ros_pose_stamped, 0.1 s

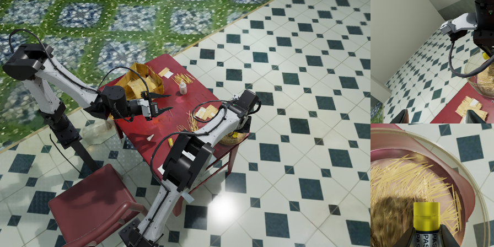R 545 -186 58, 42 15 -89, 56 -82 12, 18. L 345 -5 203, 91 -41 -7, -36 -68 -64, 40. Camera 46 -456 909, 34 41 -84, 77 -64 0
right_pose: {position: {x: 0.5451, y: -0.1856, z: 0.0582}, orientation: {x: -0.926, y: -0.298, z: -0.231, w: 0.009}}
right_gripper: {position: 0.0178}
left_pose: {position: {x: 0.3453, y: -0.0047, z: 0.2027}, orientation: {x: -0.616, y: 0.391, z: -0.677, w: 0.093}}
left_gripper: {position: 0.0404}

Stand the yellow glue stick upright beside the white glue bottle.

right_pose: {position: {x: 0.5179, y: -0.1415, z: 0.1299}, orientation: {x: -0.947, y: -0.181, z: -0.219, w: 0.147}}
right_gripper: {position: 0.0041}
left_pose: {position: {x: 0.3455, y: -0.0045, z: 0.2028}, orientation: {x: -0.616, y: 0.391, z: -0.677, w: 0.093}}
left_gripper: {position: 0.0410}
